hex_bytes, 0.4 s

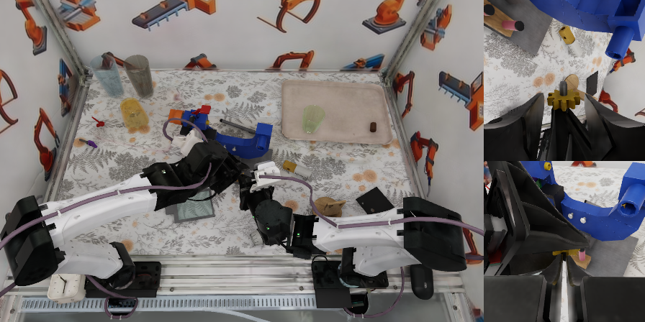R 16 762 381, -37 9 93, 93 13 36, 3. L 5 764 399, 43 63 65, 60 -74 31, 45. Camera 954, 2 87 49, 100 -2 0

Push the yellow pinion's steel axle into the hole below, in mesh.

7FE8097FE7F6802800FFF8BD74361E8D57F892386F
